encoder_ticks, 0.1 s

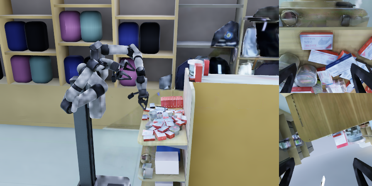R joints 40 65 125 -142 14 -51 -72, 283 -263 357, 92 2 -40, 12 94 33, 89. L joints -87 20 -87 -104 -21 -9 -67, 355 -86 71, 16 1 -99, 1 100 1, 82. Camera 477 -1755 782, -9 93 -34, 100 10 0
2498,2785,3474,435,2207,1471,1231,89,1056,2272,1057,865,1812,1944,1283,82

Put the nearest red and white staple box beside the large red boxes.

2498,2785,3474,435,2207,1471,1231,89,1078,2252,1041,864,1786,1979,1306,81
